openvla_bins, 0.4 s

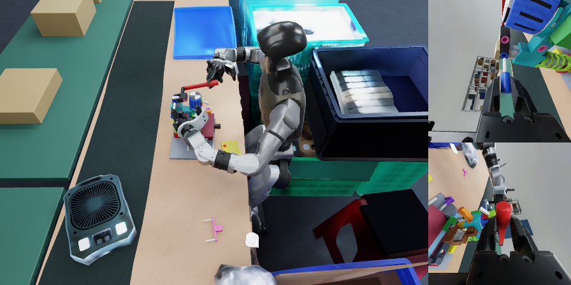R -16 -217 1058, -28 78 -55, -24 -62 -75, 20. L -137 -105 1009, -49 -60 63, 23 60 76, 16. Camera 948, 0 -61 -79

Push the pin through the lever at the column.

128 128 128 128 128 128 0 128 128 128 128 128 128 0
